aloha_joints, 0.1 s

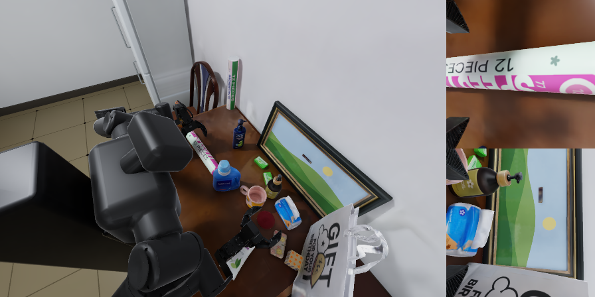R joints 47 -8 -6 -147 -10 22 2, 373 -232 190, 95 12 -28, 12 -99 -1, 108. L joints 39 49 29 -128 166 -11 77, 281 358 98, 18 -36 -92, 98 7 16, 107. Camera 89 -313 949, 29 53 -80, 88 -47 0
[0.681, 0.856, 0.504, -2.232, 2.905, -0.197, 1.336, 0.99, 0.822, -0.142, -0.097, -2.572, -0.176, 0.384, 0.041, 1.00]

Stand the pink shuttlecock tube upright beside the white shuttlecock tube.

[0.667, 0.867, 0.488, -2.209, 2.935, -0.205, 1.359, 0.99, 0.822, -0.142, -0.097, -2.572, -0.176, 0.384, 0.041, 1.00]
